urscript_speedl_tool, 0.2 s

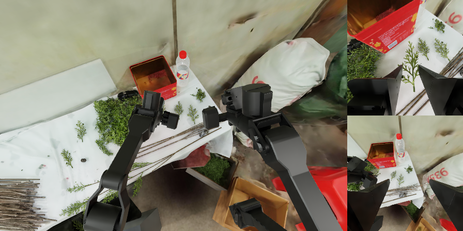R 165 493 263, -18 67 72, 97 -1 25, 86. L -64 674 314, 15 83 53, 96 0 -27, 31. Camera 769, 0 91 42, 100 0 0

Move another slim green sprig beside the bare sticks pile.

speedl(in_tool([0.000, 0.000, 0.000, 0.00, 0.00, 0.00]), a=5) # right
rq_move(0) # right
speedl(in_tool([-0.004, 0.002, -0.034, 0.00, 0.00, 0.00]), a=5) # left
rq_move(174) # left
